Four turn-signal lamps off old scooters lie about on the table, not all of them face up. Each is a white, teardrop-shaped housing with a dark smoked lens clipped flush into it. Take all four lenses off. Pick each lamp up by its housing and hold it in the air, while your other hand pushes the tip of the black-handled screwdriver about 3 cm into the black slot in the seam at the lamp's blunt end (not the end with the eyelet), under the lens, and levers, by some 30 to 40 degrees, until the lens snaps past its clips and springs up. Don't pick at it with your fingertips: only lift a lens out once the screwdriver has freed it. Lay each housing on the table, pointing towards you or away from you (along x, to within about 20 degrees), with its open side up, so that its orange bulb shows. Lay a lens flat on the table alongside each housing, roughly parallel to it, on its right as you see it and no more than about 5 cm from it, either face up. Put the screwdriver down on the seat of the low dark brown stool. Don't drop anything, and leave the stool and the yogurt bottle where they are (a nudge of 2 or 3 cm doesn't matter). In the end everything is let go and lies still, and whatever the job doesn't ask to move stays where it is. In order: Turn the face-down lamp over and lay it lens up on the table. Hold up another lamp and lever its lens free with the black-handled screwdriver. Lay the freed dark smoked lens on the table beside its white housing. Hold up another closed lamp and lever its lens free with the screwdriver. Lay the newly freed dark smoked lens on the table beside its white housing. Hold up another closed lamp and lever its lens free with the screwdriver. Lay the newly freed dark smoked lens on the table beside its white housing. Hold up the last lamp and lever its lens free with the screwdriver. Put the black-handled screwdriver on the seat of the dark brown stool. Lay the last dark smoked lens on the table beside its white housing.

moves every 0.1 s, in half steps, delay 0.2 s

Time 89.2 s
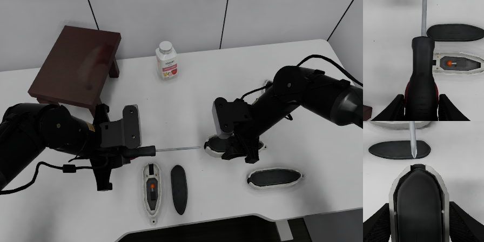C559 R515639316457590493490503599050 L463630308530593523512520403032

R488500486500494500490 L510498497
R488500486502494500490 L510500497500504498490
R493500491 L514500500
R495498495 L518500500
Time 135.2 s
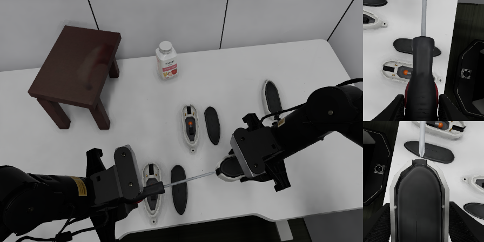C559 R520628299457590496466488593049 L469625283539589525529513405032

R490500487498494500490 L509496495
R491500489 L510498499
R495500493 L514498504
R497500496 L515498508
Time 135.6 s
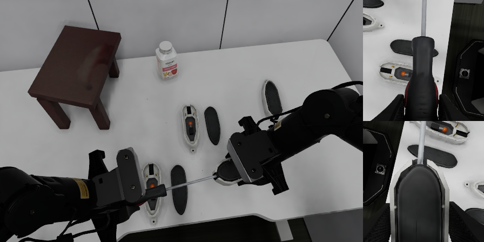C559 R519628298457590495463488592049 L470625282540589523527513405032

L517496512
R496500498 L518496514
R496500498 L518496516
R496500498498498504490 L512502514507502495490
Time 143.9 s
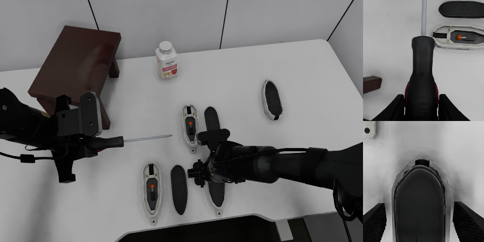C559 R514669311497597525599500512063 L446625310529593524518519404032

R497466512
R497468512
R499472510
R499484510
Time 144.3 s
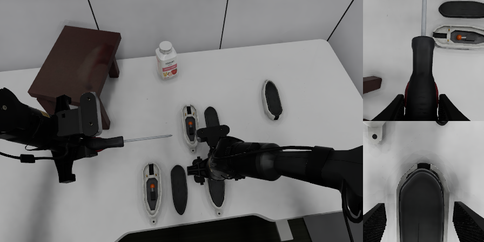C559 R513666312497597525599499512063 L446625310529593524518519404032

R499494512501502504500
R497496510
R497496508
R497496506
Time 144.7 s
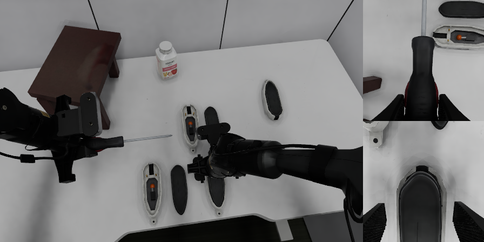C559 R514665313497597525599500511063 L446625310529593524518519404032

R497496506
R497496506
R498496504
R498494504
R498496504
R498496504
R498496504
R498496504
R498496504
R498496504
R498496504
R498496504
R498496504
R498496504
R498496504
R498496502
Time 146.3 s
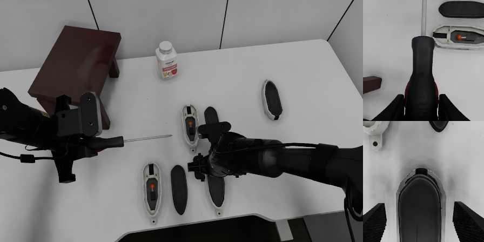C559 R514665314497597525599500511063 L446625310529593524518519404032

R496496501
R496496501
R498496502
R498496502
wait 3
R498498500502500500470
R498498500502500500470
R498498500502500500484
R498498500502498500495
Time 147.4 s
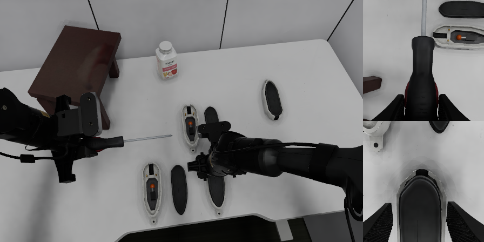C559 R514665314497597525599501511039 L446625310529593524518519404032

R498498500502498500495
R498498500502500500495
R498498500502500500505
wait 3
R500478502
R503458504
R533454506494500497500
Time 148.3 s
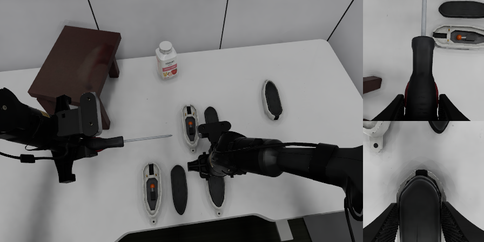C559 R514665314496597526599501511039 L446625310529593524518519404032

R562462506487500494500
R570478503485502494500
R577502499483502494500
R579524496480500496500
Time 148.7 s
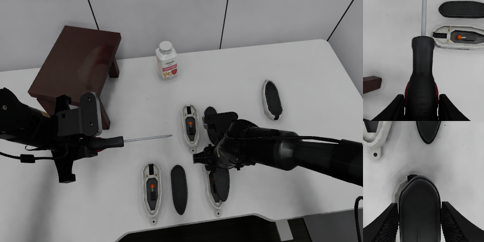C559 R520657316496597523599501510039 L446625310529593524518519404032

R571530493482500496500
R545540492488500499500
R519544494494498499500
R506546497
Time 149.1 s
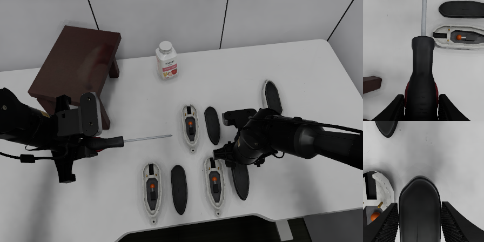C559 R530661316498599515600500509039 L446625310529593524518519404032

R505544495
R507540493
R509534493
R509532495
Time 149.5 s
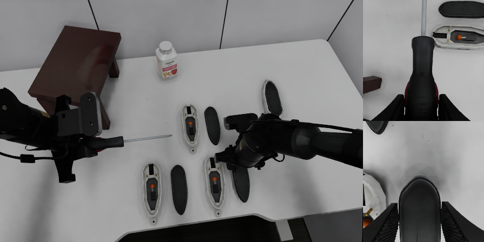C559 R530666316497599516599501510039 L446625310529593524518519404032

R509530495
R511526493
R511526493
R511528493
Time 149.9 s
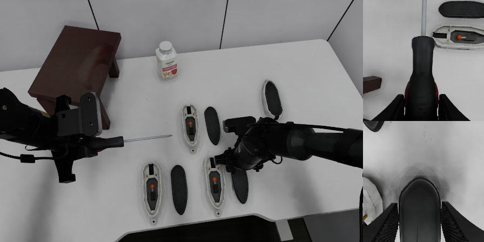C559 R530669317497599516599502511039 L446625310529593524518519404032

R509524493
R509518493
R509514493496502498514
R509512493496502498511
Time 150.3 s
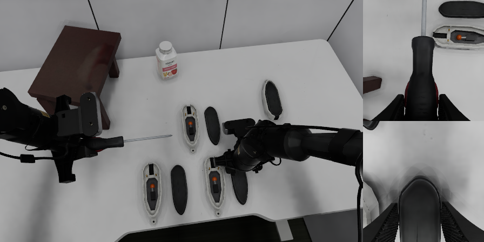C559 R530671317497599516599502511039 L446625310529593524518519404032

R511512493496502498506
R511512491
R509512491
R509512491
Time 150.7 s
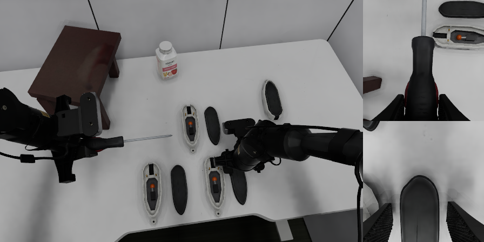C559 R530671317497599516599502510051 L446625310529593524518519404032

R509512491
R509512491
R509512491
R509512491
R507510493
R504506497
R502502498
hold
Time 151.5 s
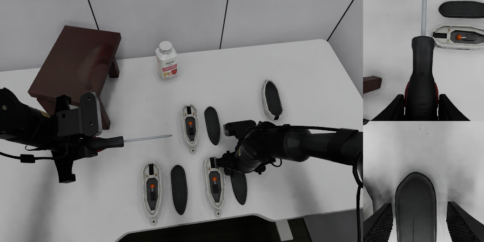C559 R531672316498599514599501510051 L446625310529593524518519404032

hold
R502482498
R502462498
R514434520498502498500
R523414541498506498500
R533426560498506500507
R540448567498506500507
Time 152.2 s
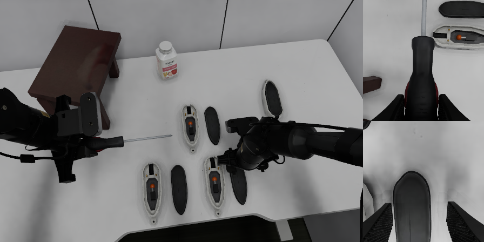C559 R533665319499599514600500508051 L446625310529593524518519404032

R544466568498506500500
R542474570498504500506
R544480570498504500506
R542480570
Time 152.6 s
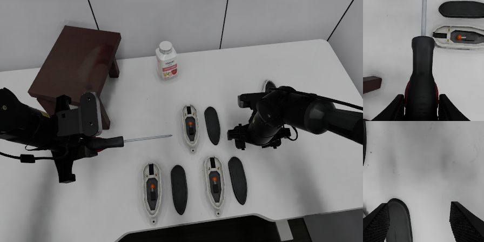C559 R540659331500599514600500503060 L446625310529593524518519404032

R542480570498502500505
R542480572498500500505
R540480569
R542480570500498502505
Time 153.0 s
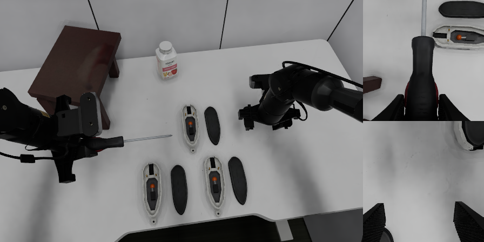C559 R547656343500599514600500500067 L446625310529593524518519404032

R542482570500496502505
R538484565
R533488559
R528492550500496502500
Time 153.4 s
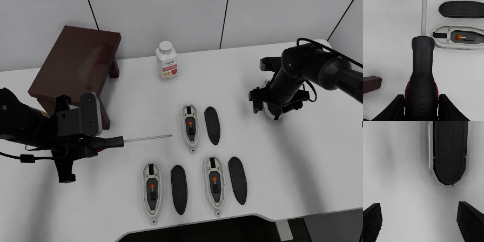C559 R556654356500599514600500500071 L446625310529593524518519404032

R523494543
R514494532502496502500
R511498526
R508500519
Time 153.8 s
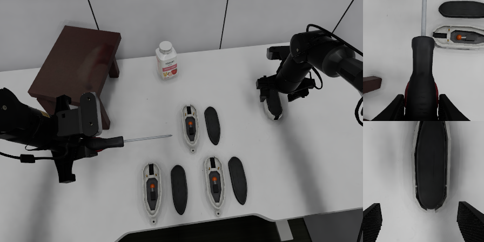C559 R560655363499599515600500501071 L446625310529593524518519404032

R506502517
R504502515
R504500515
R501498510
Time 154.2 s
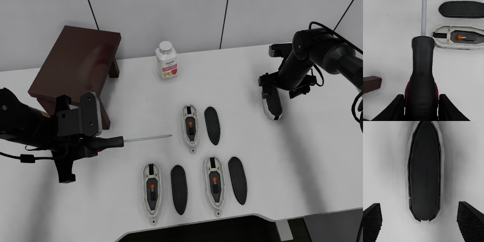C559 R561656366499599515600500502071 L446625310529593524518519404032

R501498510
R502500512
R501498510
R499496506
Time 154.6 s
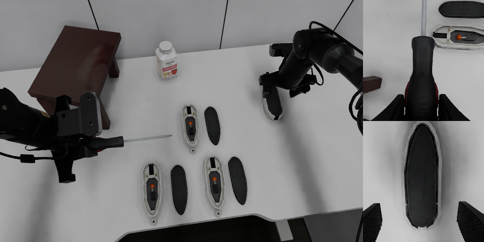C559 R562657367499599515600501502071 L446625310529593524518519404032

R498492502
R496492501
R498492502
R498494502
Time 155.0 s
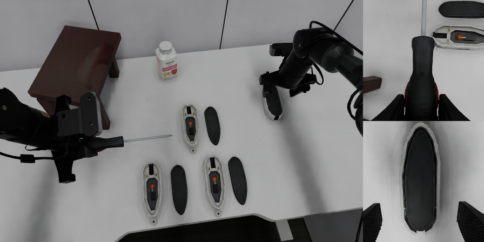C559 R562658368499599515600501502071 L446625310529593524518519404032

R498494502
R498494500
R498494500
R498494500
R498494500
R498494500
R498496500
R498496502
R500496502
R500496502
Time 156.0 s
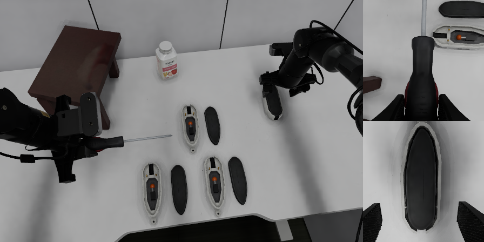C559 R562657368498599515600501502071 L446625310529593524518519404032

hold
R500496502
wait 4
R500514504
R501532508
R501546510
R501552510
R501550508
R501538504
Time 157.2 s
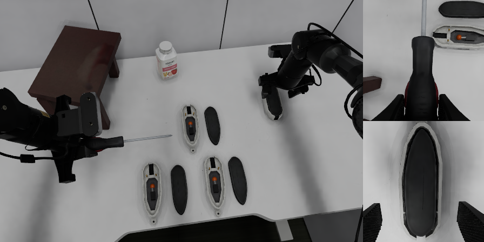C559 R562662369499599514600501502071 L446625310529593524518519404032

R500534502
R500530502
R500530502
R500530500
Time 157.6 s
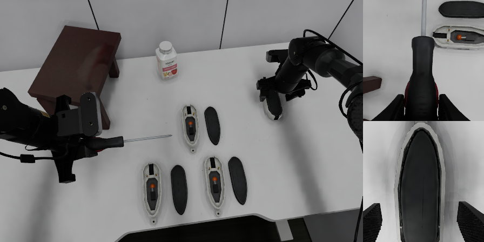C559 R562666370498599515600501502071 L446625310529593524518519404032

R500526498
R500526498
R500526498
R500522500
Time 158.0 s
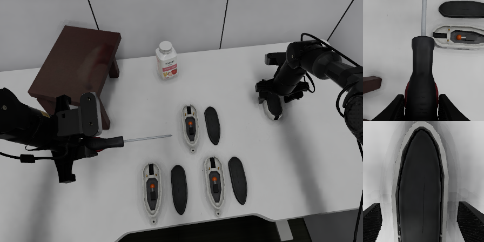C559 R562669370498599515600501502071 L446625310529593524518519404032

R500516498
R500512498500500498464
R500510498500500498464
R500510498500500500478
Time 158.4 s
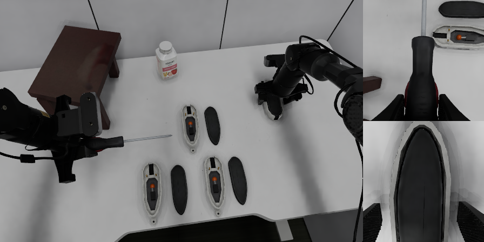C559 R562670370498599514600501502058 L446625310529593524518519404032

R500510498500500500487
R500510498500500500487
R500510498500500498487
R500510498
R500510498
R500510498
R498510498
R498510498
R500510498
R500510498
R500510498
R500510498
R498510498
R499488492
R500468486500504500490
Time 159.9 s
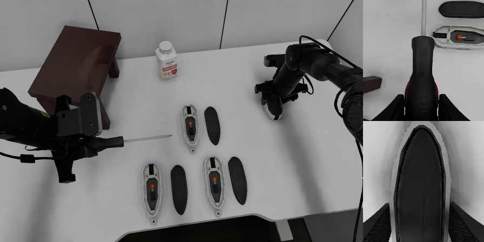C559 R562670370498599515600501502049 L446625310529593524518519404032

R499464474498520502490
R498458468496534501490
R496458467496544501490
R492464467496546501490
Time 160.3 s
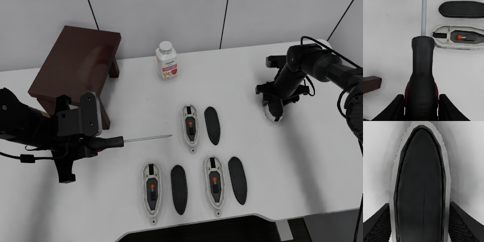C559 R563668367499599514600502493049 L446625310529593524518519404032

R492470467498548502490
R494472467498548502490
R494474467498550502490
R494474469498550500490
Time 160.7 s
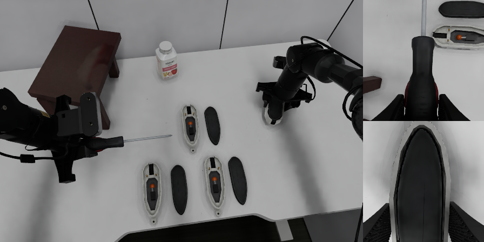C559 R562666361502599511594502467049 L446625310529593524518519404032

R494476469498550500490
R494478467498548500490
R496478467500548500490
R496478467500548498490
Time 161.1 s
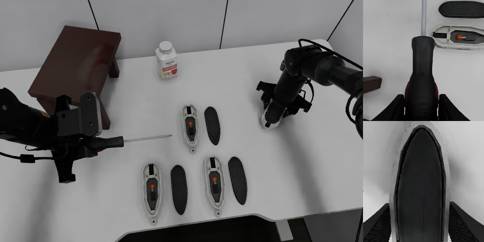C559 R561665356504600508582501442049 L446625310529593524518519404032

R494480467500548498490
R494480467500550498490
R496480467500550496490
R496480465500550496490
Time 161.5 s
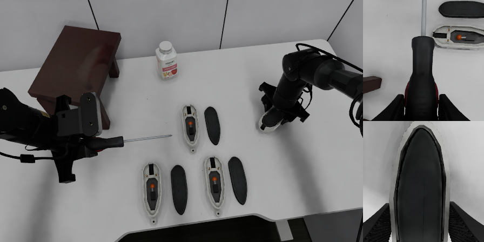C559 R560664351507600506563500422049 L446625310529593524518519404032

R496482465502548496490
R496484463502548496490
R496488465502548496490
R496490467502548496490
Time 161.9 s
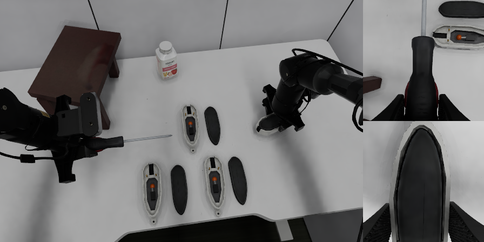C559 R560663345511599503539499408049 L446625310529593524518519404032

R496498471504540497490
R495506473504534497490
R496502483504522497490
R497504494504510499490
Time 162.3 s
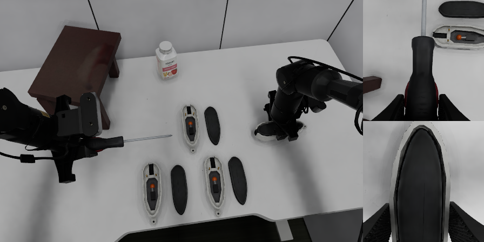C559 R559665339514599500516498401049 L446625310529593524518519404032

R498506500
R498508498
R498510498
R499512496
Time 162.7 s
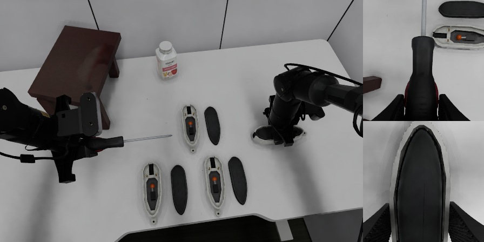C559 R559667339514599502511500401049 L446625310529593524518519404032

R498514498
R498514498
R500510498
hold
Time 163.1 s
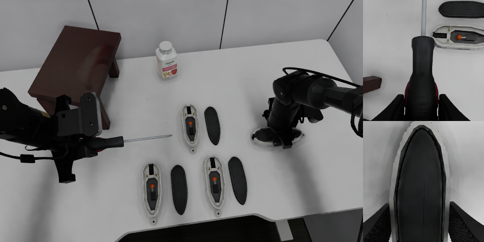C559 R559670339513599502511501401049 L446625310529593524518519404032

hold
R500500496498500498525
R500500496498500498525
R500500498498500498517
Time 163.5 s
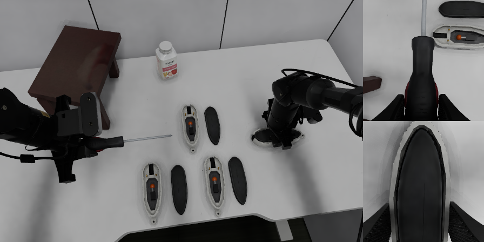C559 R559670339514599502511501401056 L446625310529593524518519404032

hold
hold
hold
hold
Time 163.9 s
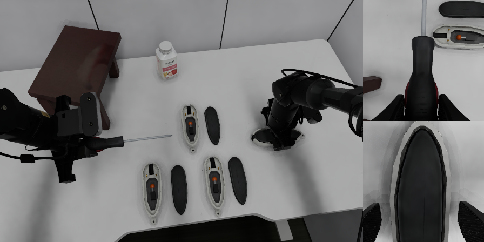C559 R559670338514599502511500401073 L446625310529593524518519404032

hold
hold
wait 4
R500484500
R500470500
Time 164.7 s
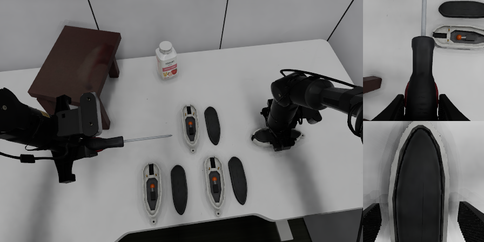C559 R559670338515599502511500401073 L446625310529593524518519404032

R500450498
R498434500
R498434502
R496442500
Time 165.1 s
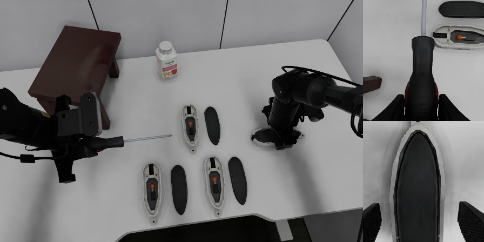C559 R559665338516599501510499401073 L446625310529593524518519404032

R496458498
R494468497
R494480499498474502500
R494486501496448501500
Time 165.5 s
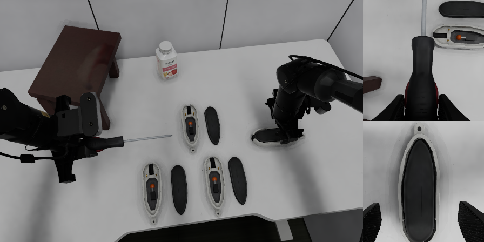C559 R559658338516599501510499401073 L446625310529593524518519404032

R494488501490414501500
R496490501486390500500
R496490500484376500500
R496490500484372500500
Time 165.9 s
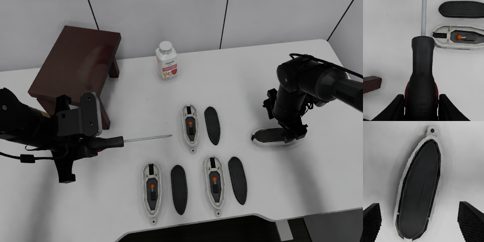C559 R559658338516599501547493412073 L446625310529593524518519404032

R496490500484370500500
R496492500484370500500
R496492498482370498500
R498494498482370498500
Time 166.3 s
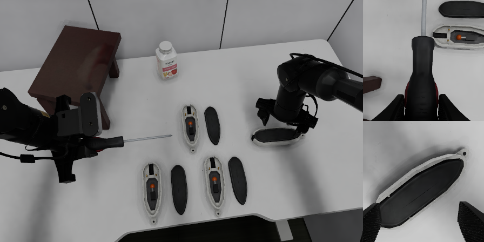C559 R559657339515599502593487466073 L446625310529593524518519404032

R498494498482372498500
R498494498484370498500
R498494498484370498500
R500494500484370498500
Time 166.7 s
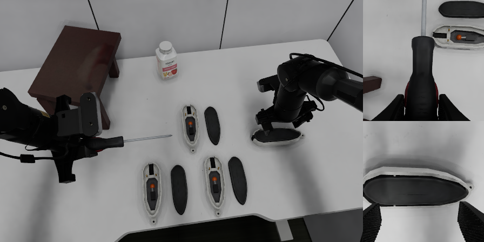C559 R559657339514599501592487537073 L446625310529593524518519404032

R500494500484370498500
R500494500484370498500
R500494502484370498500
R502494502484370498500
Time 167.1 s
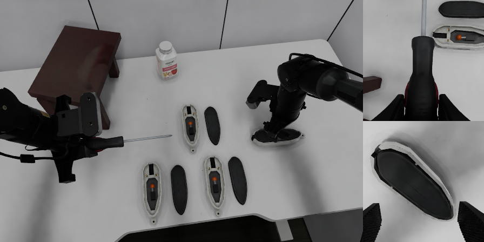C559 R558657339514599500544494590073 L446625310529593524518519404032

R502494502486386498500
R502494502490402499500
R500490504495444507500
R498488504498476514500
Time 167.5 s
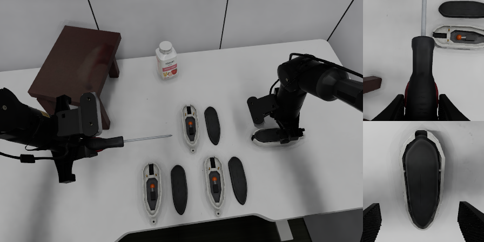C559 R558657338514599499480504598073 L446625310529593524518519404032

R496482503499504526500
R492478503498518536500
R489474505499522542500
R490474503499522544500
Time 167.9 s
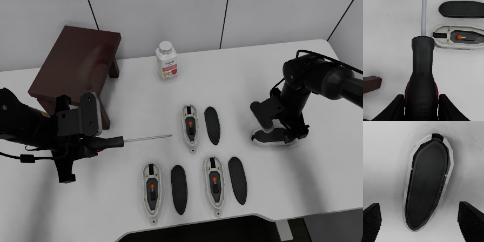C559 R558657338505600496473505596073 L446625310529593524518519404032

R490476503499520542500
R490480503499518538500
R490492501501512528500
R492500499502508520500
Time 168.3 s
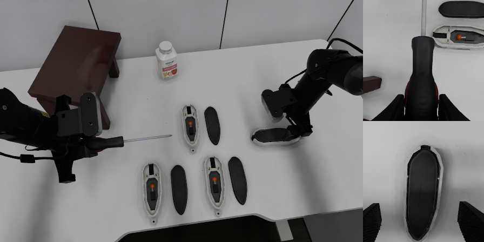C559 R557654339483598495484502599073 L446625310529593524518519404032

R494508497502506514500
R498512502503506510500
R498514504503504506500
R499510506503504504500
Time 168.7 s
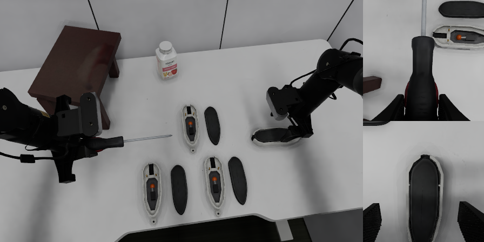C559 R556655338475597494487503599073 L446625310529593524518519404032

R500508504
R500506502
R500504502
R500504502
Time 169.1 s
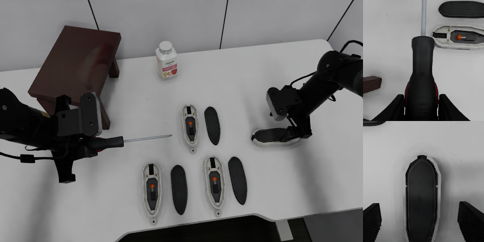C559 R556656339475597495487502599073 L446625310529593524518519404032

R500504502
R500504502
R500504502
hold
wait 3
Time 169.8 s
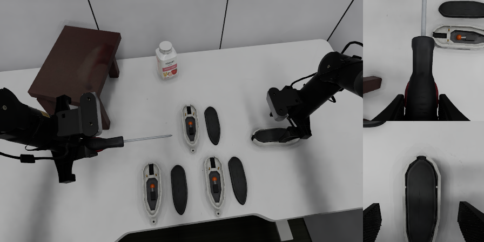C559 R556656339474596496489501599073 L446625310529593524518519404032

hold
R498516500
R494534499
R492546499
R492546503
